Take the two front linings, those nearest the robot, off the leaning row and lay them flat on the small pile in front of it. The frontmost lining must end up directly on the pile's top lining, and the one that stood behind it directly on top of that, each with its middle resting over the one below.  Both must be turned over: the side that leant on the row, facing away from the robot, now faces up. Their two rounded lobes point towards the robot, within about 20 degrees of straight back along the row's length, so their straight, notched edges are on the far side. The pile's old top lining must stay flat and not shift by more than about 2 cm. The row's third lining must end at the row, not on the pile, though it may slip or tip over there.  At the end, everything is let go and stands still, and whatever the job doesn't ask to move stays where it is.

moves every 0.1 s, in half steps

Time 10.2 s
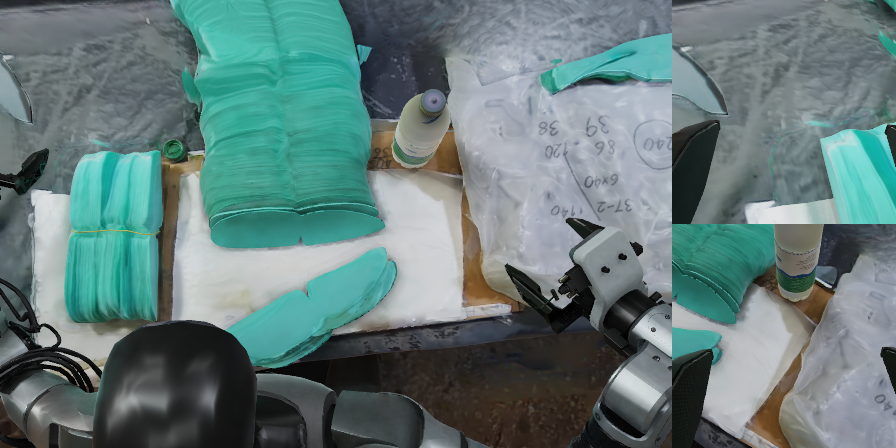C582 R558672267453562563582504557082e557659202 L398696304520561577597497477082e404683233

R487520511501492505485 L518502492497508501479
R475542520504484509485 L537504484495518504479
R462560529506478513466 L552506477493526505460
R460568530504474514473 L560504477493528505467
R460568530504474514485e505512524 L562506476493528505481
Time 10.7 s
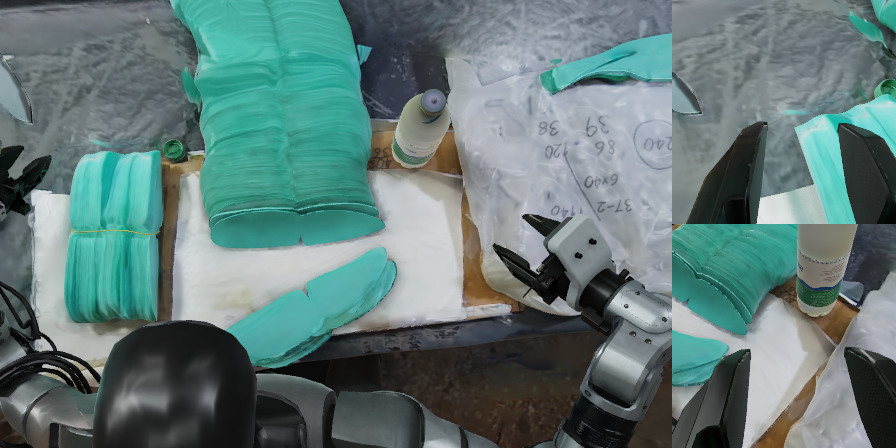C582 R552681272440556558573508568044e558664206 L405697301528565571593499464033e403683232

R459570527503472511485e506508529 L563508474492530507474
R453566528505468507487 L564510473492532507478
R457558526506470506493 L556508475493530505488
R456558521502466497500 L564512470490532506490
R455564518500462488500 L572514468489536507491
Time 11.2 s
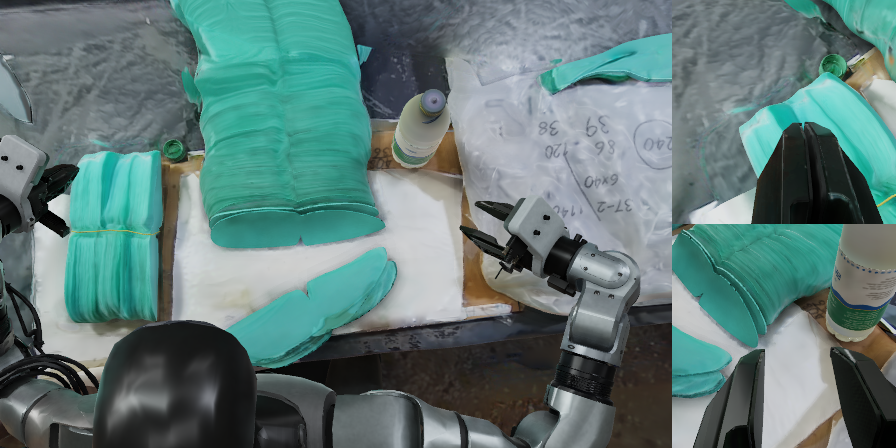C582 R543693278428550548558507581031e558668213 L417698296538569561584501446001e402682231

R469544510497474489500 L553512476491526504500
R474542506496474484500e503488532 L553512476491528504500
R470540508497472477500e502484536 L560512472490532506500
R475526511501478482500 L550508478493526505500
R475528507499476481500 L553512476493528505500
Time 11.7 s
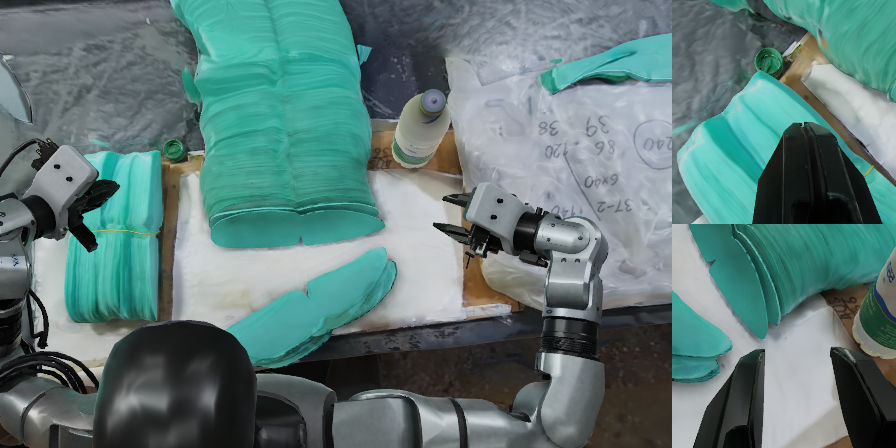C582 R535702281425559530539502592031e558668222 L431701290547576545569500427000e402681232

R474532508500472477500 L561518471490532506500
R479520509502476480500 L550512478493526505500
R480532502498476480500 L552520475490528506500
R473536503498470480500e492500537 L558526471490532506500
R462542506499462481500e488508549 L566534469487540506500
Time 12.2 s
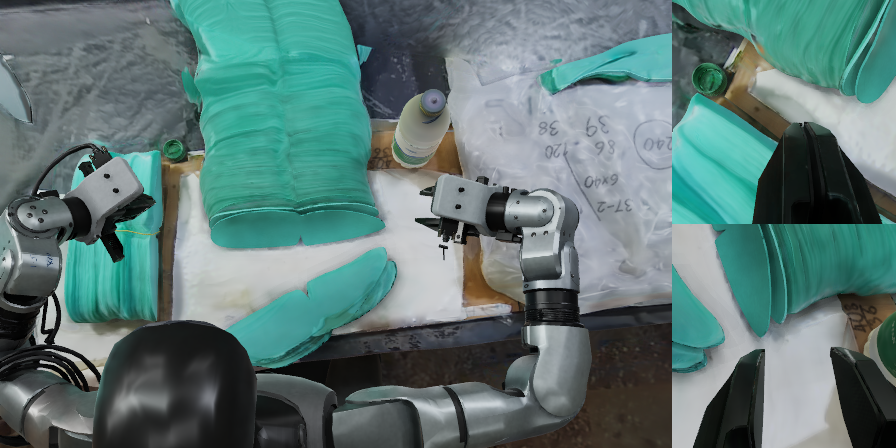C582 R529708284430569516519496598031e557670229 L443705285552580529551499414000e404680236

R467550497497462485500 L558538471487538506500e509492524
R475538495497472489500 L539530481490528506500e506492517
R485528494498478492500 L525532485492518502500
R490518494500484493500 L518532492495514501500
R488512497502486497500e495494516 L515530495497512501500
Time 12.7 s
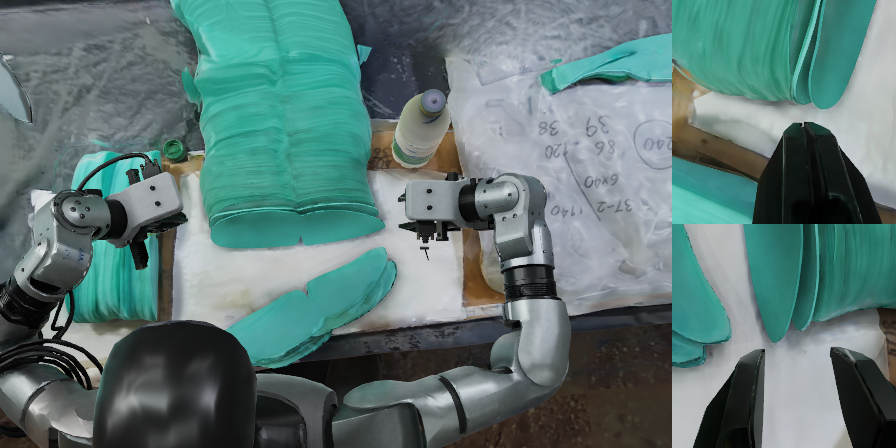C582 R523716283432574502500497600031e554673235 L451712280554583513533493406000e405680239

R491508499502488497500e498488515 L508526498498508503500
R492504502501490498500 L506518501499506502500
R492502502500492500500 L505514503
R495500501 L502512504500502500500
R495500501503494499500 L502510504502502501500
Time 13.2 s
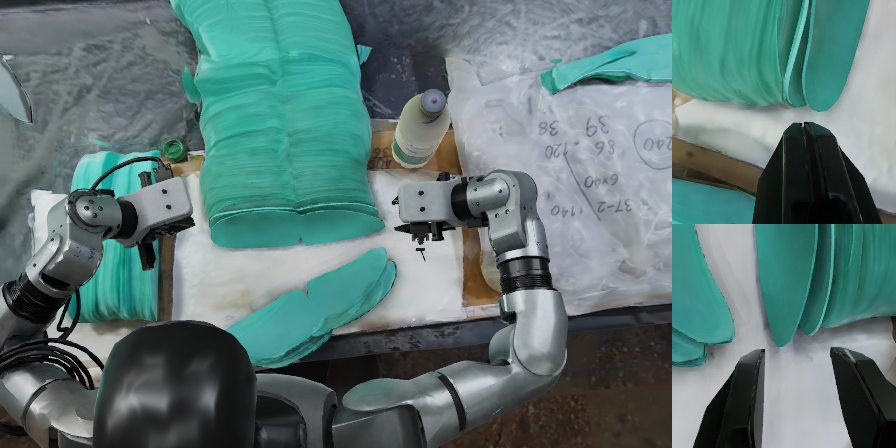C582 R522717282433574498494498600031e554672238 L452716280553584509528492404000e406681239

R495500501503494499500 L503512502499502502500
R494500503503494499500 L503512502500502500500
R495498504503494499500e500486512 L501512503500502500500
R495498504e501484510 L500504504
R496496502 L500502504
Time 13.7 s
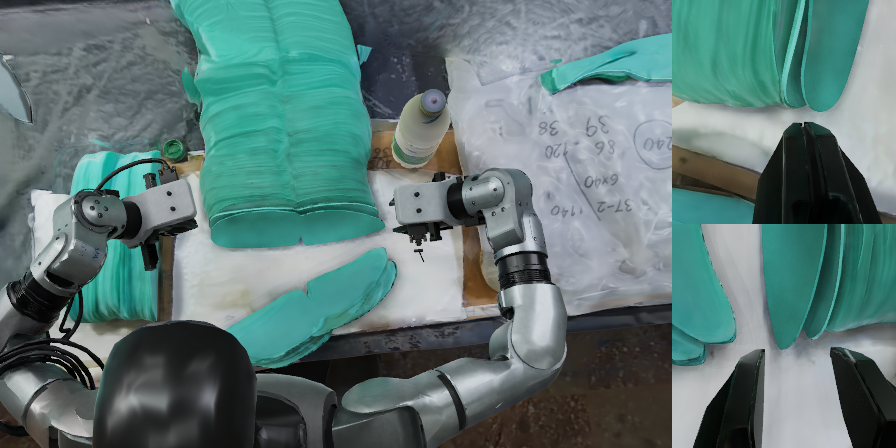C582 R521719282434575495490498599031e553671239 L453719279553585508526492404000e406682239

R498496503 L500500504
R499492506 L500500504
R500490507 L500500504
R500494504 L501498503
R499496502
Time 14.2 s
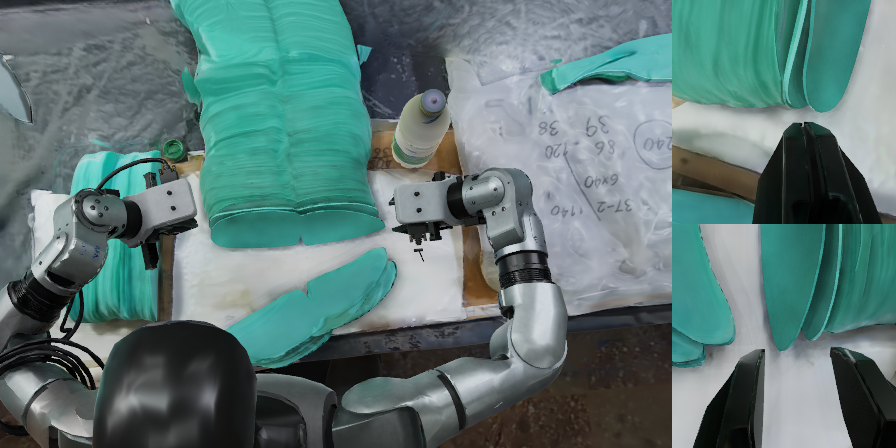C582 R521718282434575496490497599031e553671239 L453719280553585508526492404000e407682239

hold
hold
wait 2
R499502502 L503518499
R500504504 L504534498
R500506504 L505542496
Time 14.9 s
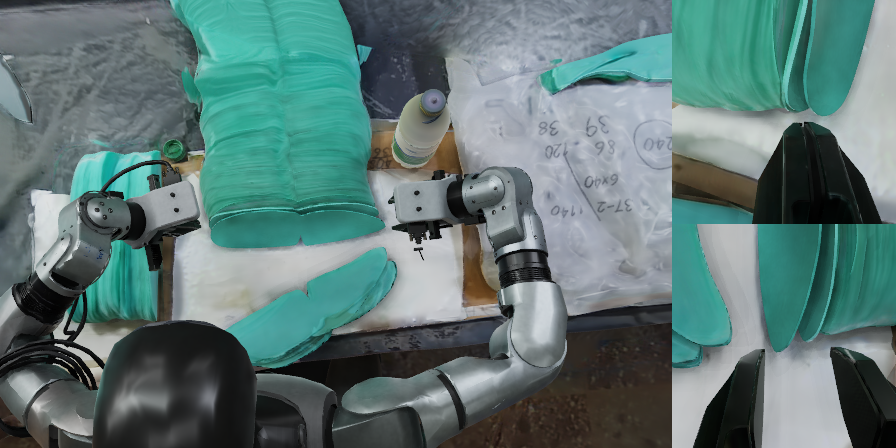C582 R521718283434575496490496599031e553671239 L453722280553584508527492404000e407684238

R501508503 L502530497
R501510503 L501522494
R501510503 L501522491
R501510503e498494508 L502520489
R500510500e498492508 L504514493
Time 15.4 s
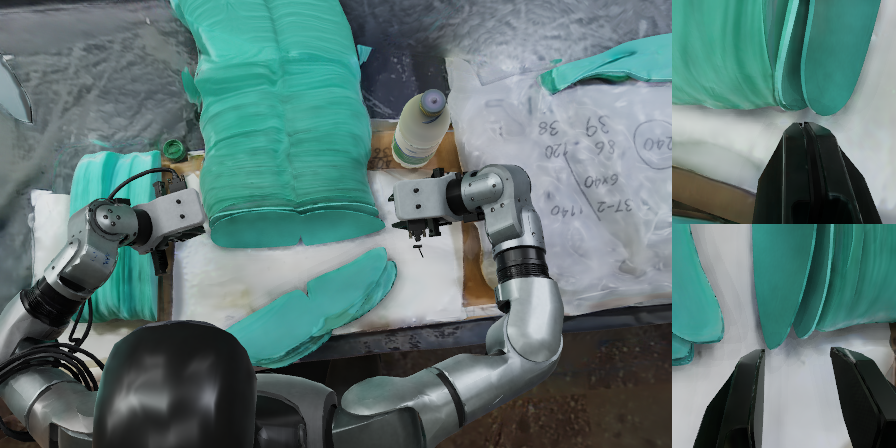C582 R521719284434575496490496599031e553671241 L454726278553584509527493404000e407686237

R499508502497502501500 L507508495
R501508498 L512506495
L512504495
L509502496
L508502498
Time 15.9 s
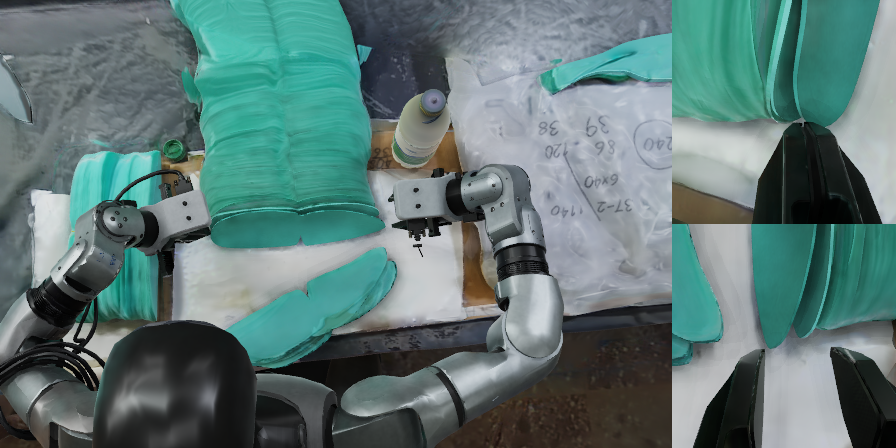C582 R521720284434575496491497600031e552671241 L455727278553584508527492404000e408687237

L510502499
L510500499
L507500500
hold
hold
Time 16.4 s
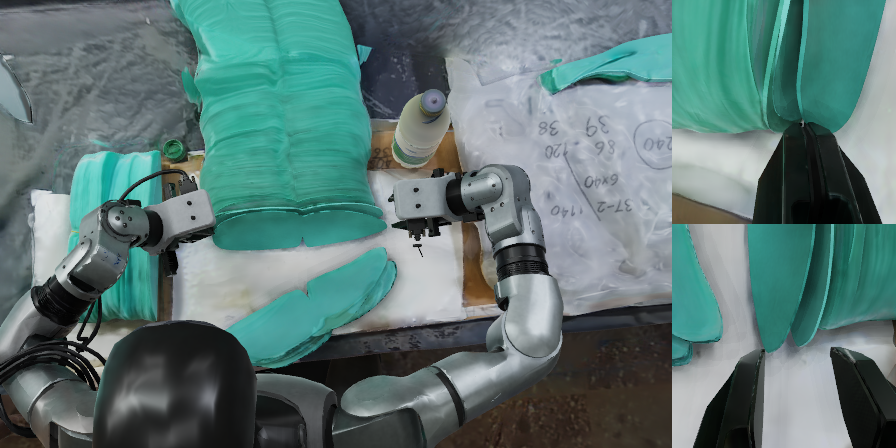C582 R521720284434575496491497600031e552671241 L457727278553584508527492404000e409687238

hold
hold
L495500497
L487500495
L490504494
L495508493
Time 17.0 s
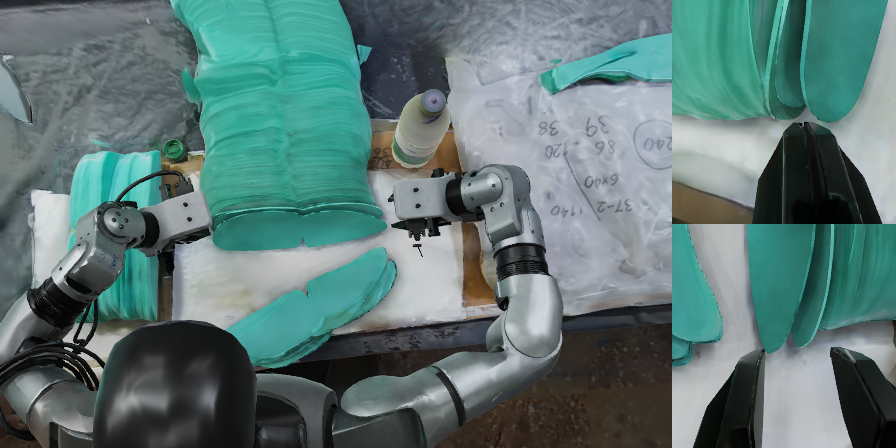C582 R521720284434575496491497600031e552671241 L455728278552585508527493404000e408687237

L505506496
L511504497
L514502499
L516500500
L510500499
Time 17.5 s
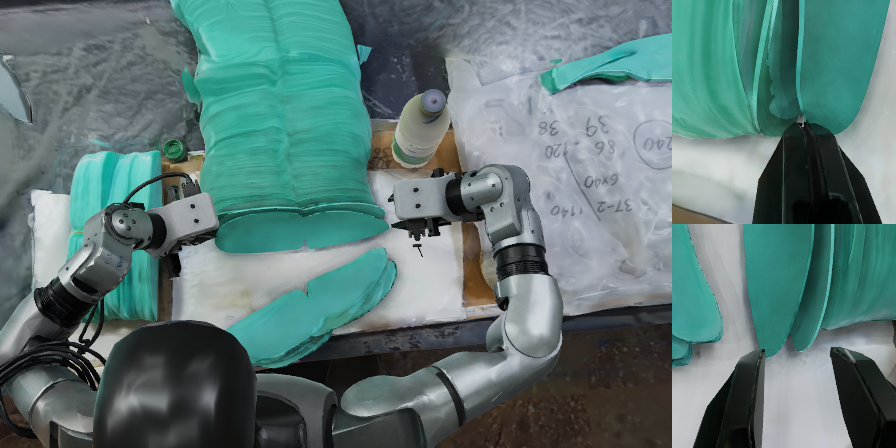C582 R521720284434575496491497600031e552671241 L458728277553584508527492404000e409688238

L510500499
L513502498
L510502499
L508502498
L507500500
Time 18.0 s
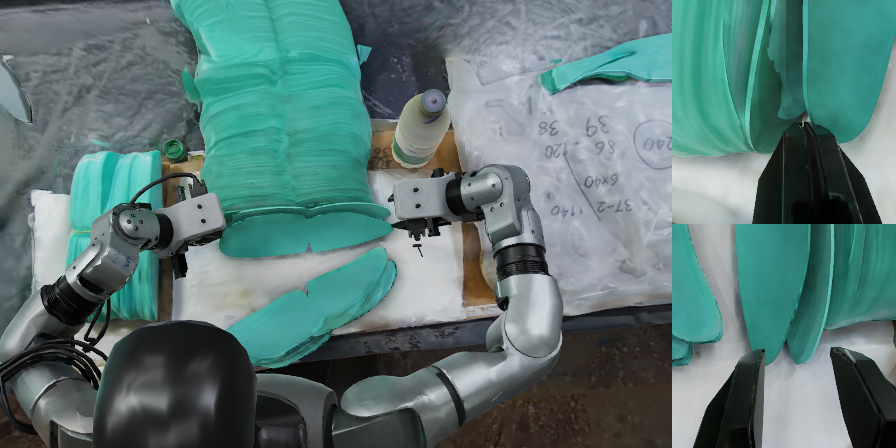C582 R521720284434575496491497600031e552671241 L460729277553584508527492404000e411689238

L510500499
L508500498
L505500499
hold
hold
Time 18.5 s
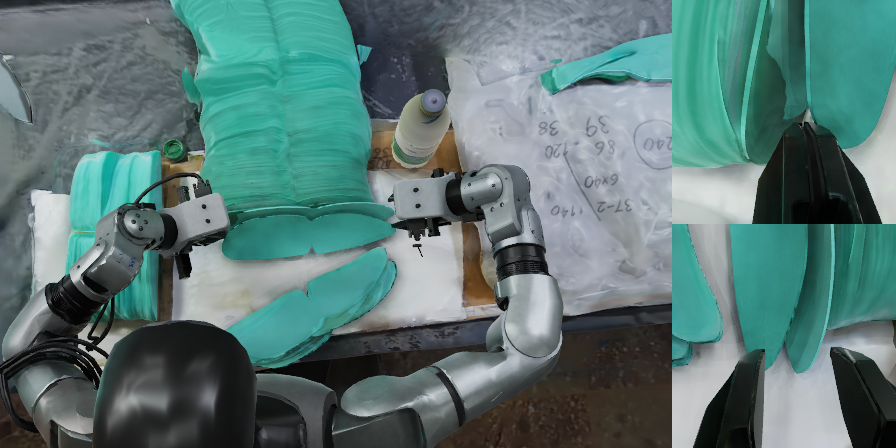C582 R521720284434575496491497600031e552671241 L461728277553585508527492404000e412690239

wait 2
L496484500503498499500
L489468498506496497500
L513458482510486490500
L539462460511480481500
L542470460508482482500
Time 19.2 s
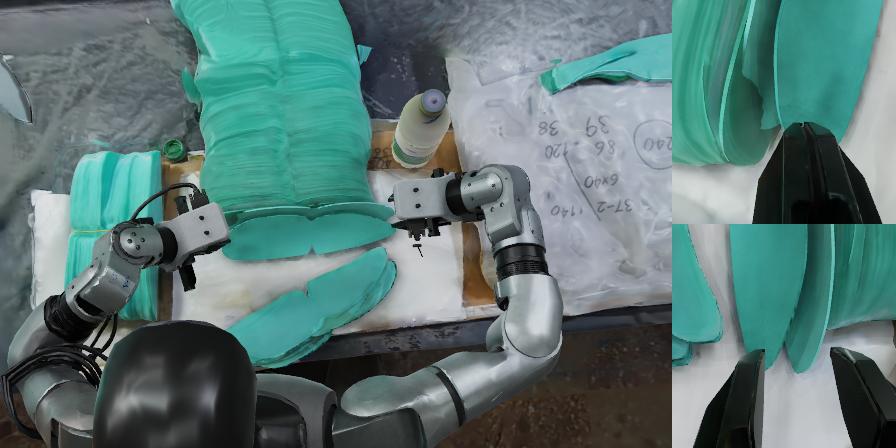C582 R521720284434575496491497600031e552671241 L465722274557580518534497406000e413693236

L544484468512478484500
L557496466513474482500
L546502469509478484500
L539512481509478492500
L550524478509482492500
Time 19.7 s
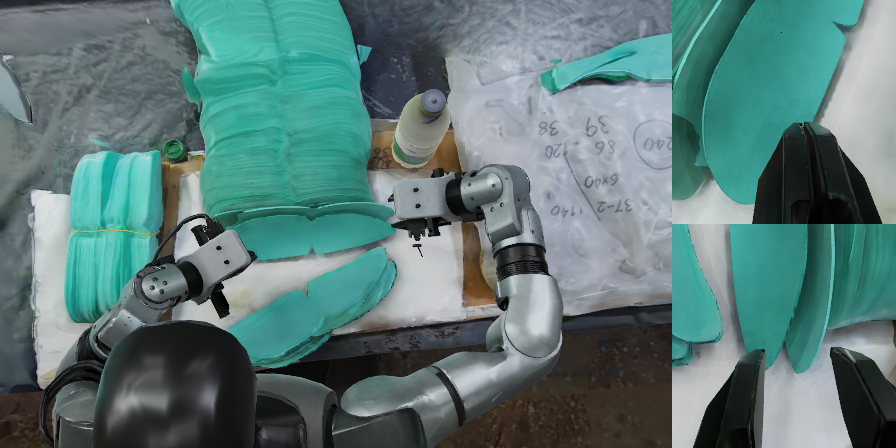C582 R521720284434575496491497600031e552671241 L475722268562571534549499413000e422703228

L561526471509484489500
L550534481506492494500
L543536490e508506482
L530534492e499500495
L526524487495506497500
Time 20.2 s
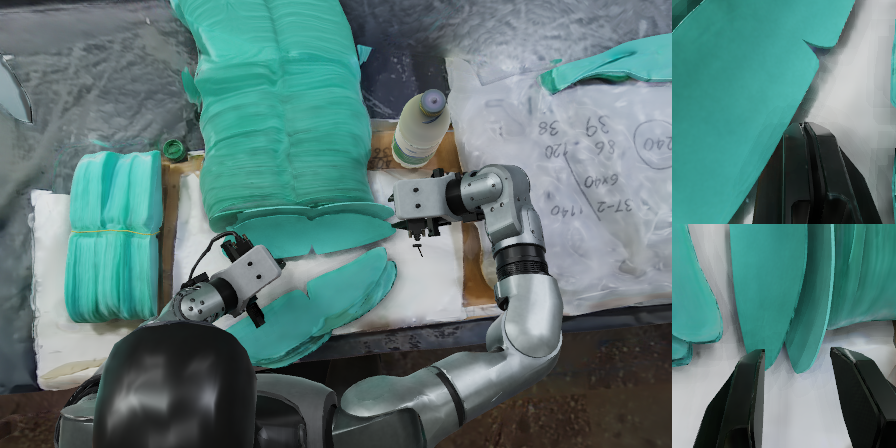C582 R521720284434575496491497600031e552671241 L483728267561568542555502417000e427707221

L519518495497504498500
L518514506497504498500
L517510510497504498500
L511508504496504500500
L511508502494502499500
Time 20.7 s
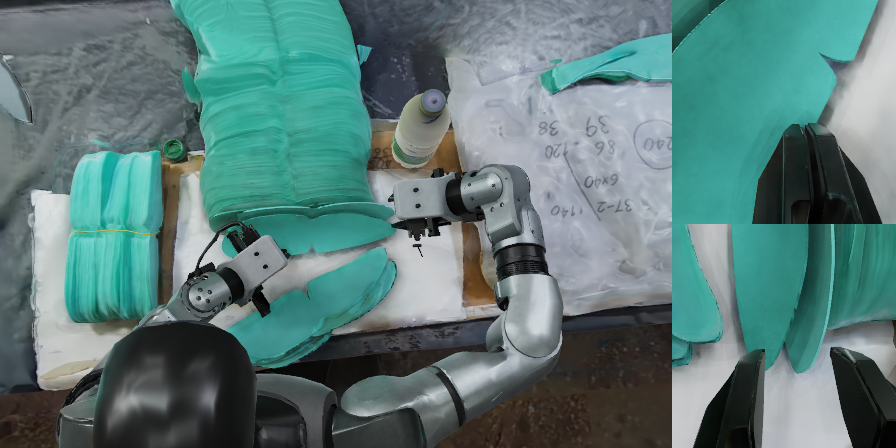C582 R521720284434575496491497600031e552671241 L485730271560568543555504417000e428706224

L509508501494502499500
L511506502494504499500
L510506503494504499500
L510506503495504497500
L510506499495502497500
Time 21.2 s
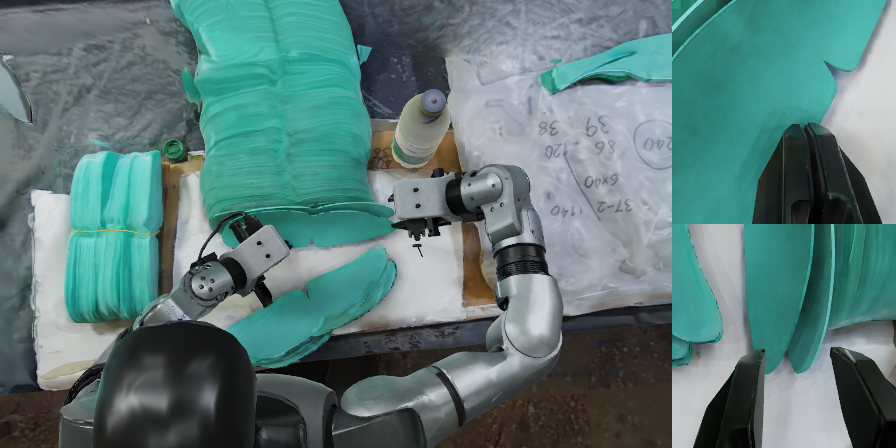C582 R521720284434575496491497600031e552671241 L485730274560568542555503417000e429706227

L509506496
L507506495
L507504492
L506504490
L506504490
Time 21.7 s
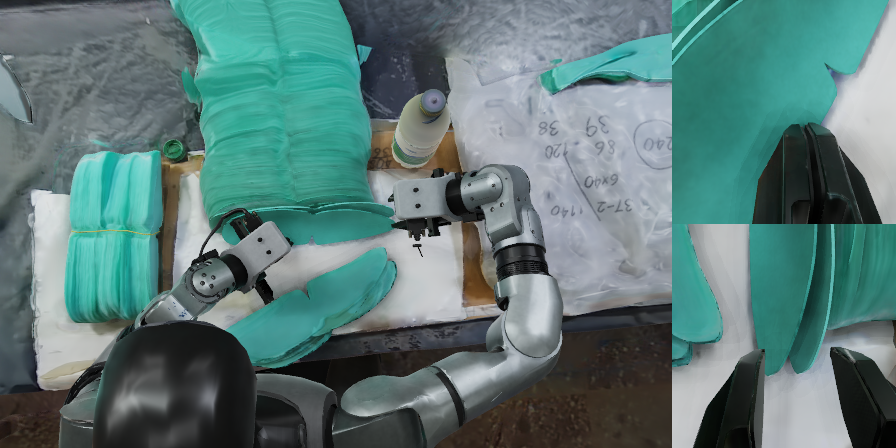C582 R521720284434575496491497600031e552671241 L486730275560568542555503417000e429706227

L506504490
L506504490
L506504490
L505504491
L504504493
L501504494
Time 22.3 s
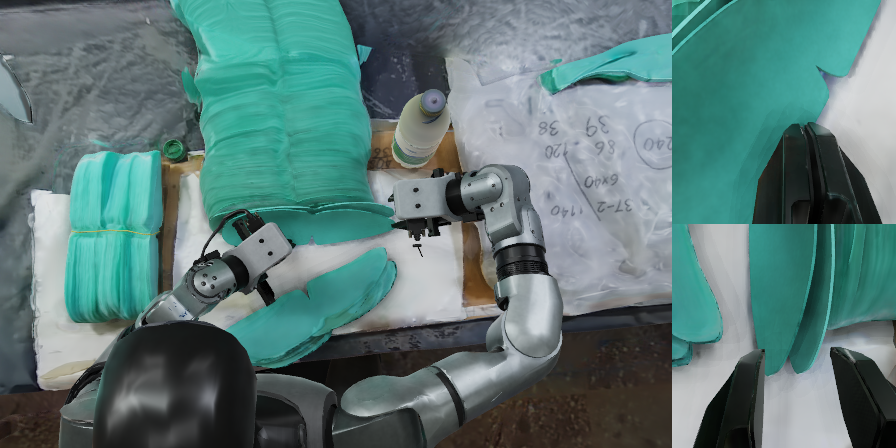C582 R521720284434575496491497600031e552671241 L487730275561568541555502416000e429706227

L499504497
L499504497
L499504497
L499504497
L498504499
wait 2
R494506503 L499502502499500502508
R490514506 L499502506
R487520506497500498500 L499500509
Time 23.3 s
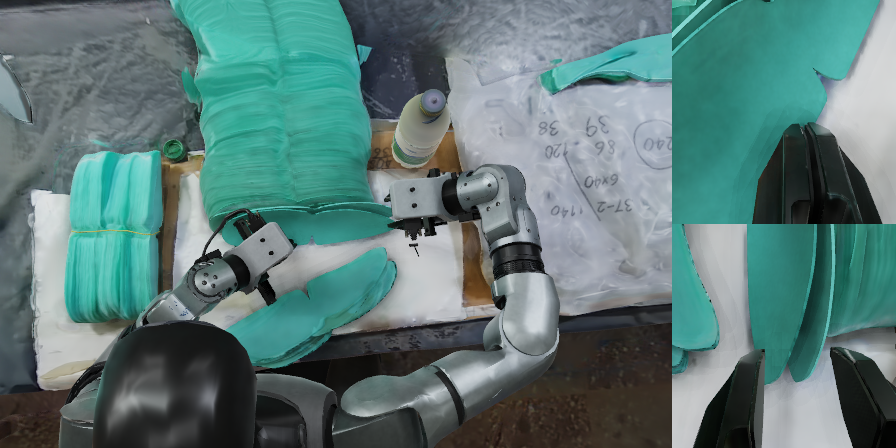C582 R519721284433574495491498600031e552672242 L487730275562567540554501416000e430706228

R490524506495502497500 L500500512
R491522504 L499500509
R495520501 L498500508
R498512503499500497495 L494494499
R499506502499498497495 L492490491
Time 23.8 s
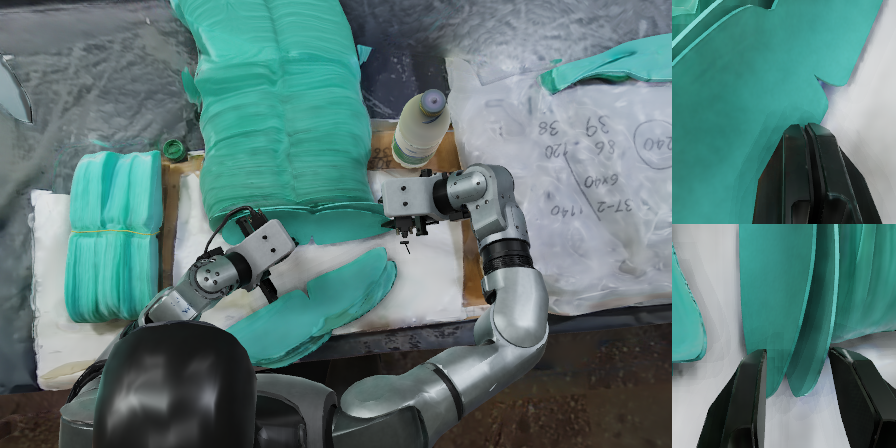C582 R518725284434574494492500600029e550674243 L488730275562568540554500416000e430706228

R499502502499498497495 L481476482
R500500500501500498495 L471464478
R499500502500500500495 L455446486505504499500
R498500499502498501495e501488505 L451430492507508495500
R502500501501500498495e501486505 L448430498507508495500
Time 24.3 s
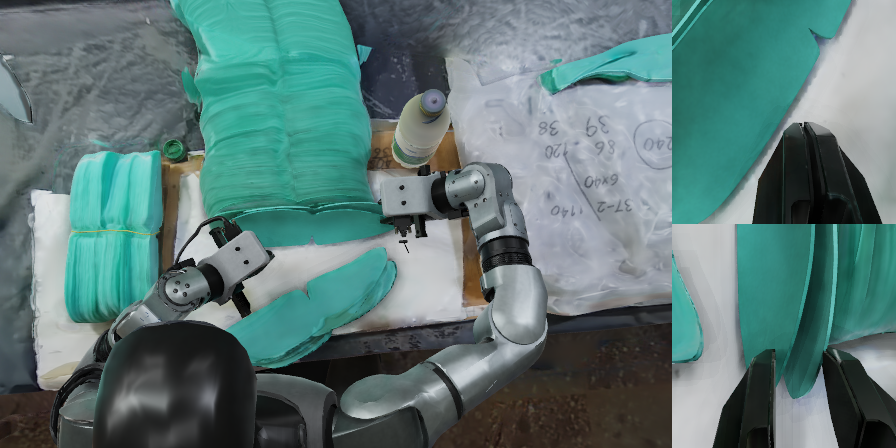C582 R518725285434575494491500600020e550674244 L478724270561570536552499415000e424704227

R500498500502500501495 L449428508507508495500
R499500497503500502495 L444432516506508497500
R502498501506500501495 L443436522506508497500
R501498503507500500495 L441440526504508500500e432438521
R500498500507500500495 L440442532503510502500e428424516
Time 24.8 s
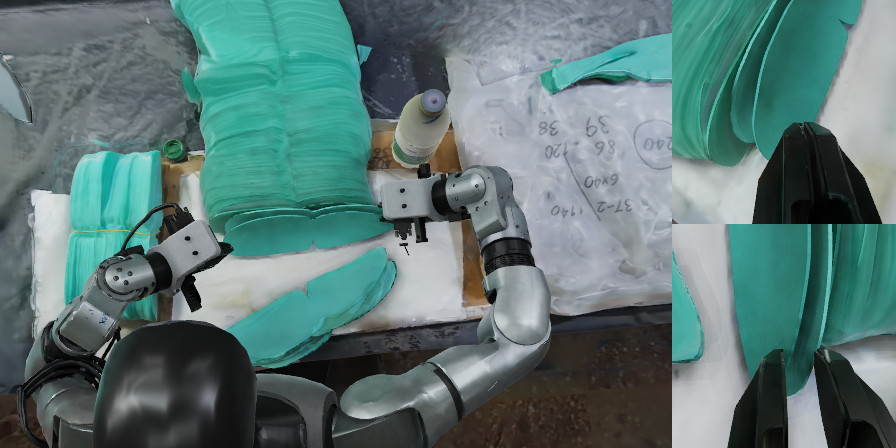C582 R517725285434575495491498600013e550673244 L466714271563571532547498412000e414697231

R501498498507500500500 L442444531502510501500
R503498499507500500495 L448448537503510499500
L454452540504508500500
R503500499504500500500 L464460539506506501500
R503502499503502499495 L479474527507504500500
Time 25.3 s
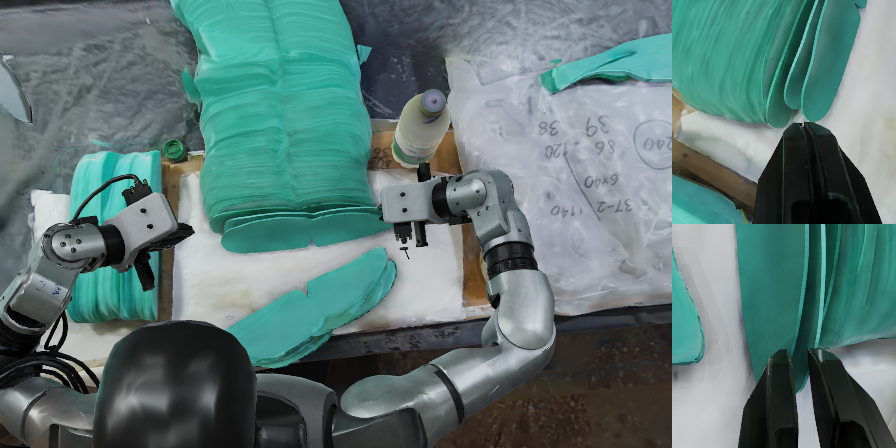C582 R517725284433574498490493599007e551672242 L454706276563574524540496409000e403682232

R503502499503502499495 L491482520509500501500
R503504499501502498495 L497484517512500500500
R504506498 L497486517511498502500
R504506498 L497484517511498502500
R504506498 L495486516511498502500
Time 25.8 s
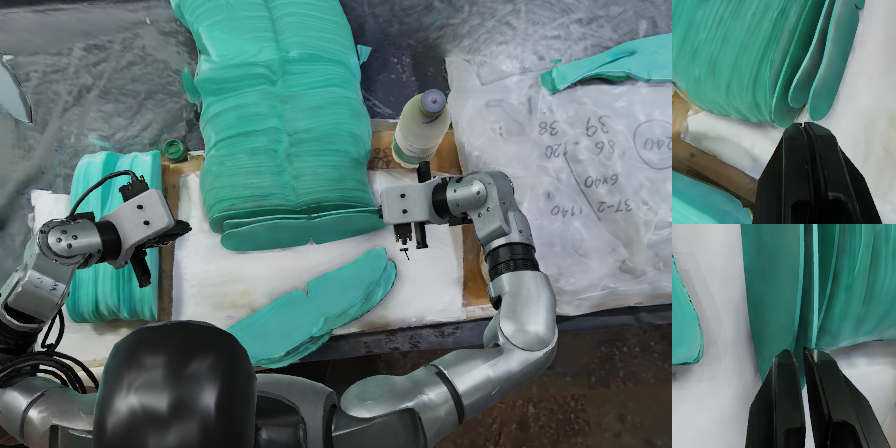C582 R517724285433574499490492599003e552672242 L454705277563574524540496408000e403681233

R504492498498502499508 L497488512509500501500
R503480495500502500500 L498490508507500500500
R501482494 L500496504
R496478495503498502500 L499498502
R492472498507498504500 Le496490500
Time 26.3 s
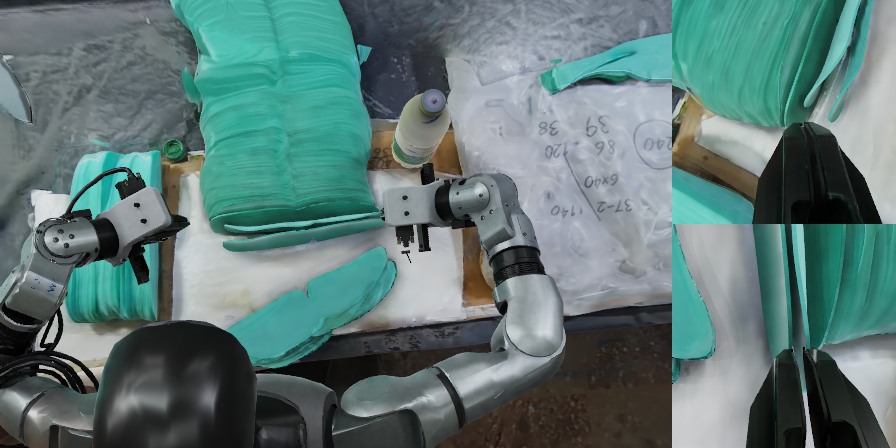C582 R518722283434575500491492599003e553669241 L453704279562573528540500408000e402681233

R496470500508498502500 Le496490500
R494474499507498504500 L503502495
R493476500505498503500 L504500498
R493478500505500503500
R493478500505500503500
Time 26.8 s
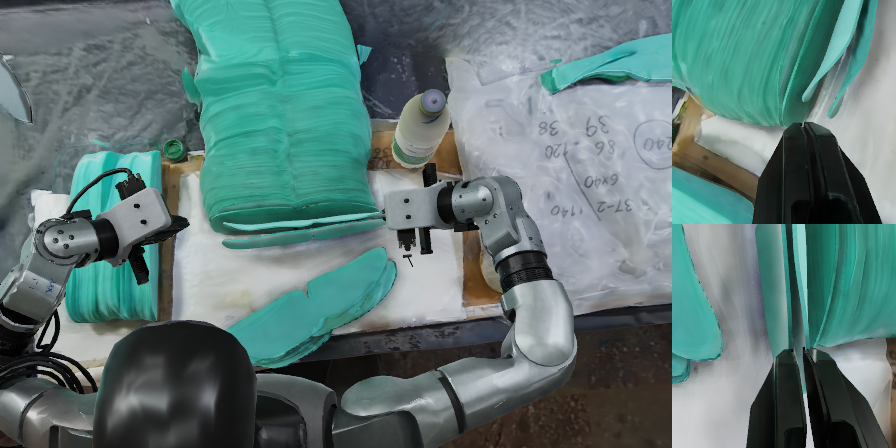C582 R518719283435576503491489599003e555666239 L453704278563573527540500408000e402680232

R496478500504498505500
R496480500504498505500
R495484501504498505500
R496488502
R495490501
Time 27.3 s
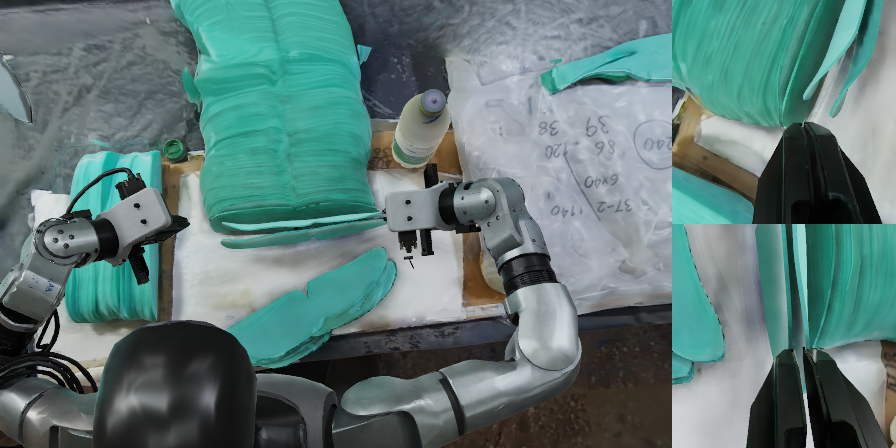C582 R518717283434575503491488599003e555665238 L453704278563573527540500408000e402680232

R496490502
R496490502
R496492502
R497496501
hold
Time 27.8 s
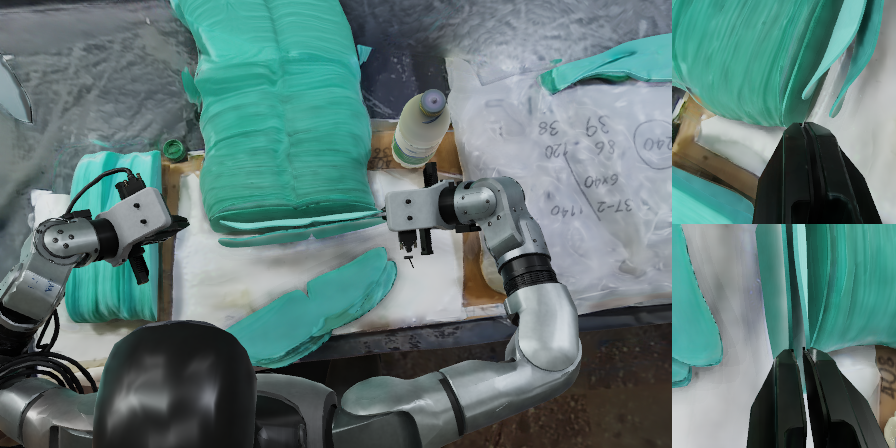C582 R518716283433574504491487599003e555664237 L453704278563573527540500408000e402680232

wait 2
R501496491509500501500
R499492481518500501500
R497488466529498503500
R491486460538494506500
R488486456543492506500
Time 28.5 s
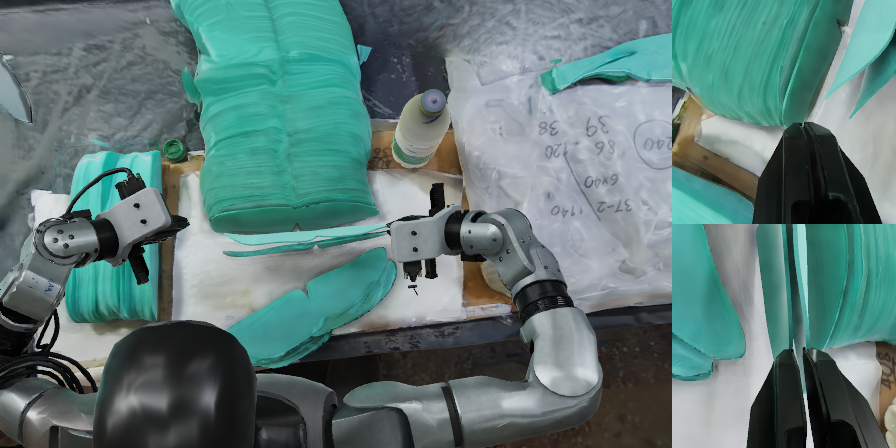C582 R519715277433572517492470595003e558657231 L453704278563573527540500408000e402680232

R486486457544492507500
R488490454544490507500
R489492452544490507500
R492498449542490508500
R493504445540490507500
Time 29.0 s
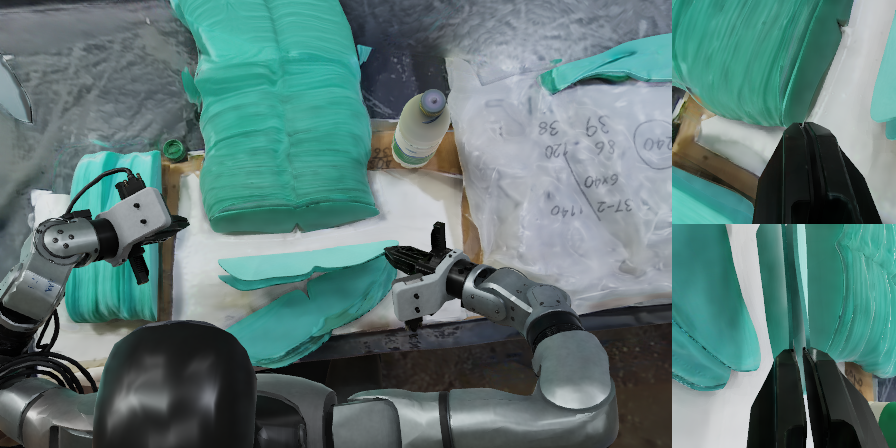C582 R518712268429559537490439579003e557648227 L453704278563573527540500408000e402680232

R496512442537492508500
R500516444536492505500
R505516456524494502500
R503516463520496502500
R501518466517498503500
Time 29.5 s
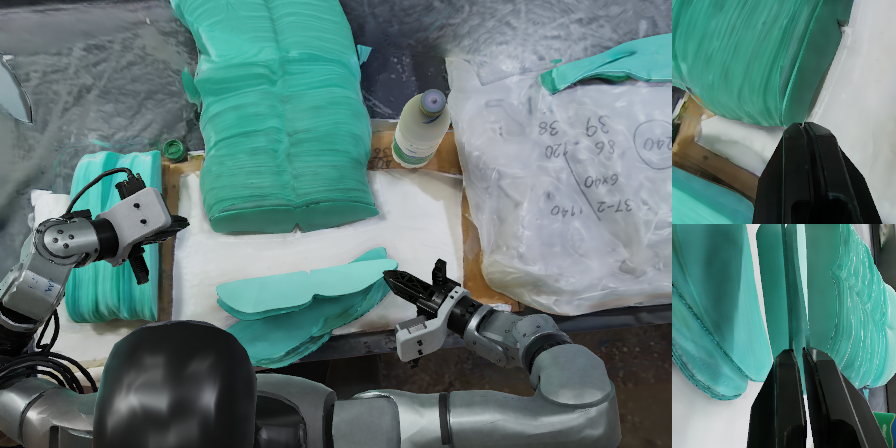C582 R518713261425546547490422561003e557649226 L453704278563573527540500408000e402680232

R500520463517498503500
R502518469513498501500
R503514471506498501500
R502516476503500502500
R502518476502500501500
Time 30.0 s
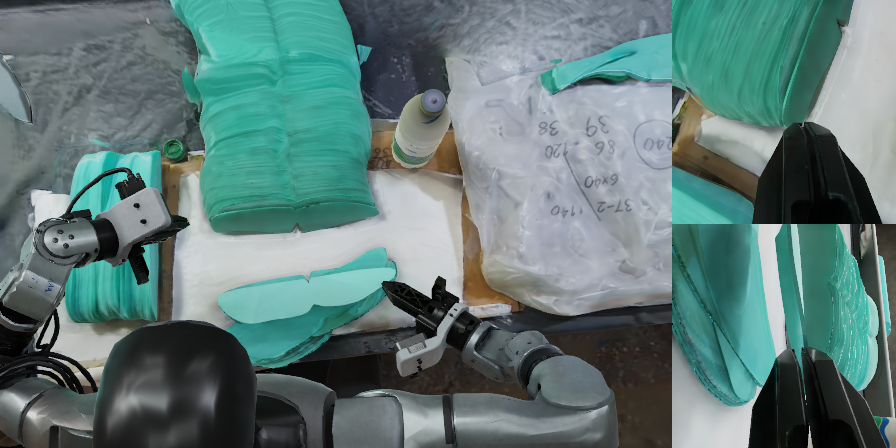C582 R517714258424539551492415552002e558652224 L453704278563573527540500408000e402680232

R504520477503500499500
R505520475503500499500
R502520476502500501500
R503518479
R502514480
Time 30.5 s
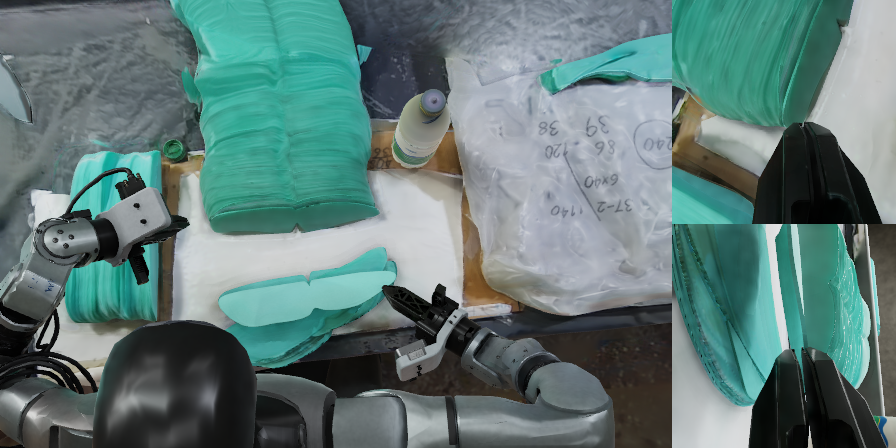C582 R518716257423536553492412548002e559655222 L453704278563573527540500408000e402680232

R502512480
R501510482
R501510482
R501510482
R501508487
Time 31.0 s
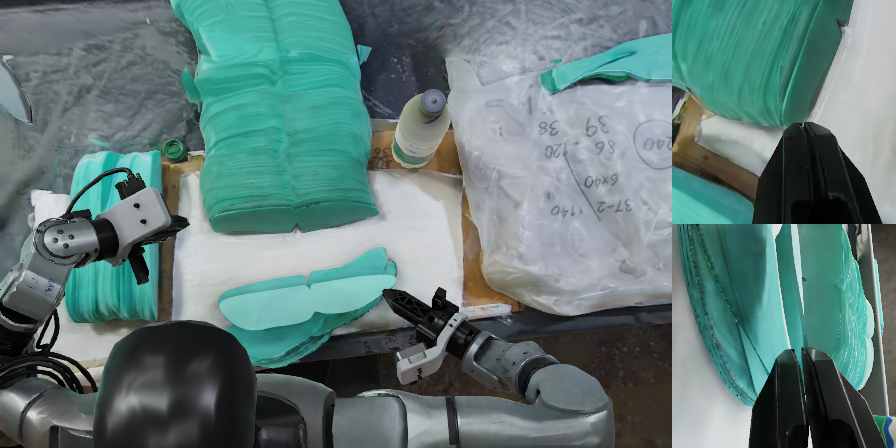C582 R518717255423537553492413549002e559655222 L453704278563573527540500408000e402680232

R501504491
R500502496
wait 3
R501498503502502501500
R502496508504504500500
R502498508504504500500
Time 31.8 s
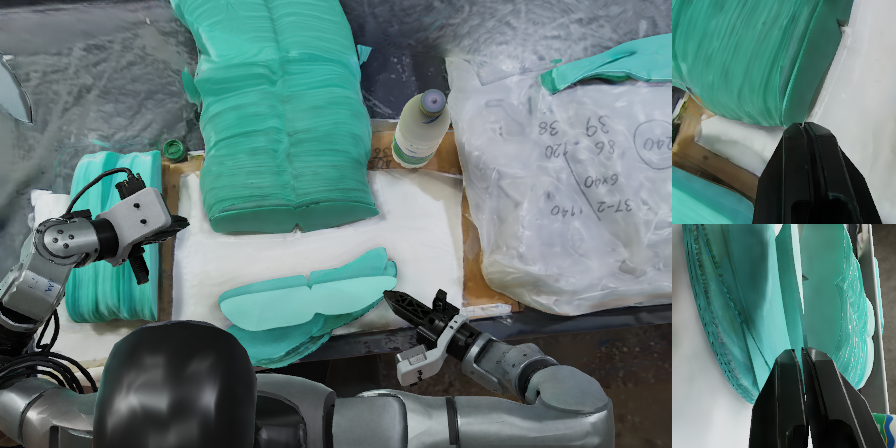C582 R518717255424537553492413549002e559655222 L453704278563573527540500408000e402680232

R502500508504504500500
R504504509506506501500
R505504507504504500500
R504502505
hold
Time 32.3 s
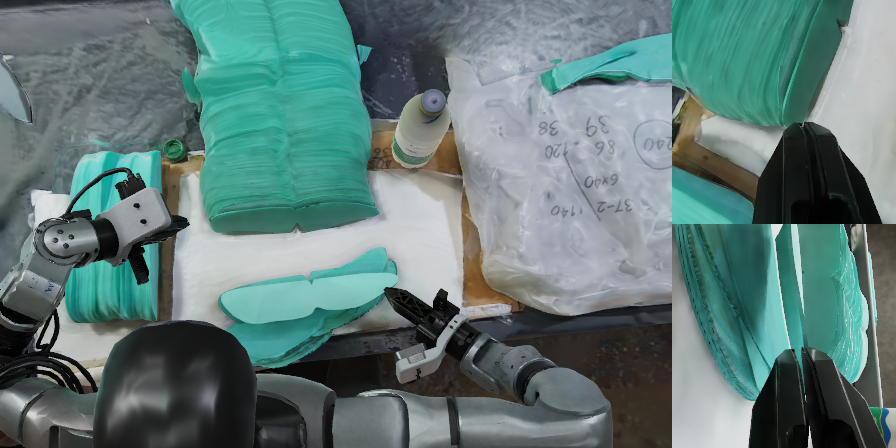C582 R518717256425535556494412546002e559657221 L453704278563573527540500408000e402680232

hold
hold
R501500503500500500519
R501500503500500500519
R502500501500500500512
hold
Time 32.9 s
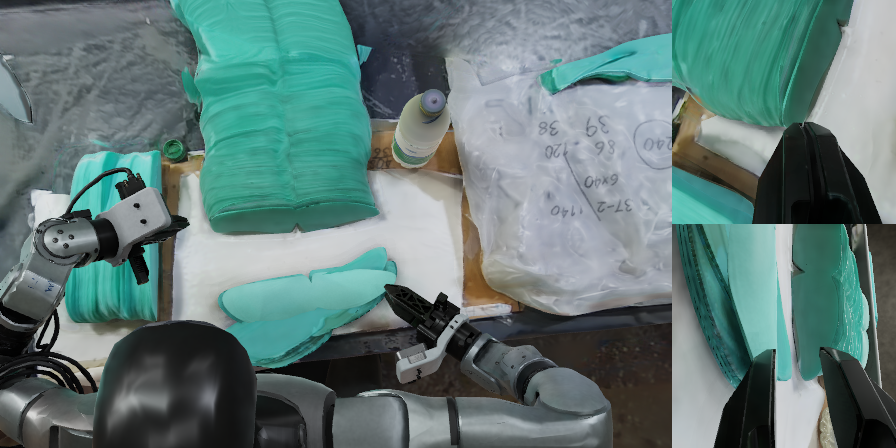C582 R519718256425535556494412547020e559656221 L453704278563573527540500408000e402680232

hold
hold
hold
R507496495
R515494490
R526488483
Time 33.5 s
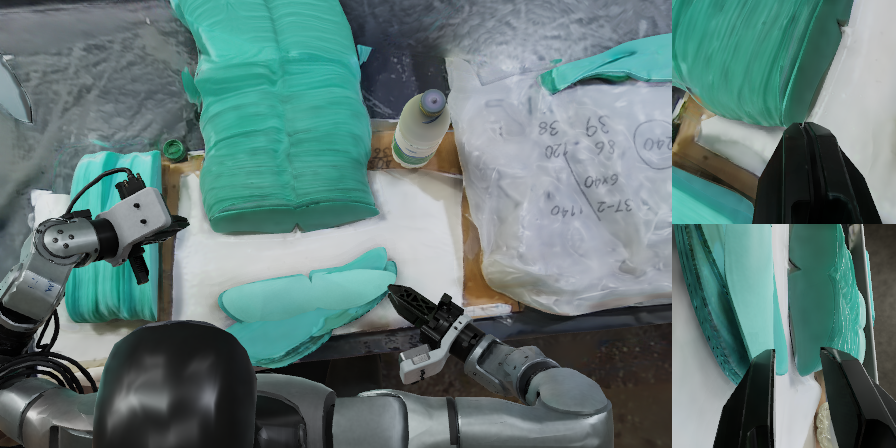C582 R520716256425534557494411546020e559655222 L453704278563573527540500408000e402680232

R533486475
R535476472496502500500
R535466472495504501500
R527440477489506503500
R517420482486508508500
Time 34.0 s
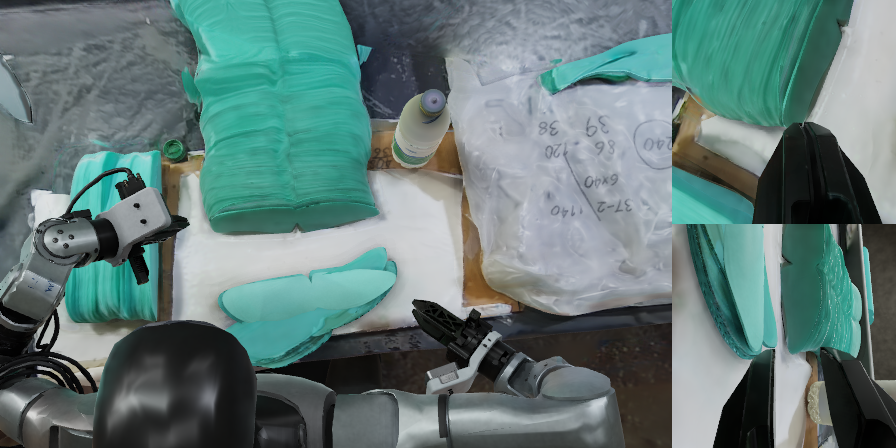C582 R528708251426537556494413549020e557647225 L453704278563573527540500408000e402680232

R507442492489508507500
R500476496493508508500
R499496497498506503500
R503500495
R503502495
